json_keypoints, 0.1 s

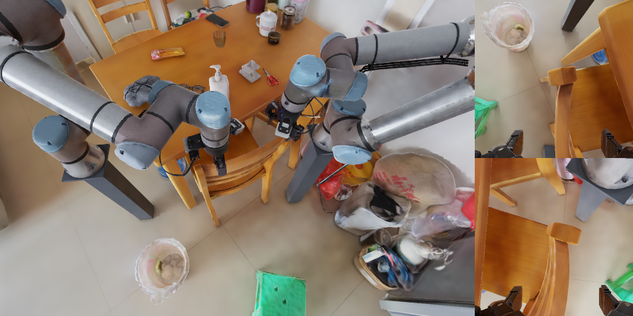R -56 -256 165, 10 7 -99, -81 -57 -13, 88. L -145 -27 165, 13 2 -99, 98 14 13, 88. Camera -532 -44 855, 49 -6 -87, -12 -99 0
{"right": {"points": [-68.1, -264.8, 284.0, -12.0, -225.3, 171.8, -99.3, -286.8, 158.2]}, "left": {"points": [-160.0, -29.4, 284.0, -92.0, -19.6, 171.9, -197.7, -34.4, 158.1]}}

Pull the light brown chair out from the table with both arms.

{"right": {"points": [-68.1, -264.2, 262.1, -25.8, -236.1, 147.6, -85.0, -275.4, 138.5]}, "left": {"points": [-153.3, -27.9, 262.8, -102.8, -21.6, 148.3, -173.3, -30.1, 139.2]}}
